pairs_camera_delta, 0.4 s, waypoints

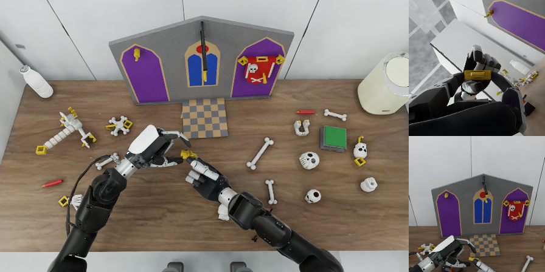R -45 58 788, -75 -57 -32, -17 -30 94, 39, tips -10 126 179, -7 186 173, -12 129 110, -34 125 105, -51 127 109. L -58 47 785, 88 37 29, 43 -88 -19, 36, tips 54 127 171, 49 184 164, 41 131 105, 62 128 97, 78 128 96. Camera 849, 0 -41 -91

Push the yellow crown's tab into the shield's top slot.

R: position x=+0 y=+0 z=+0 grip=-39 thumb thumb_x=+0 thumb_y=-1 thumb_z=+0 index index_x=+0 index_y=+0 index_z=+0 | L: position x=+15 y=+6 z=+6 rotation rx=-0.2 ry=+0.2 rz=-0.1 grip=-2 thumb thumb_x=+0 thumb_y=+0 thumb_z=+0 index index_x=+0 index_y=+0 index_z=+0
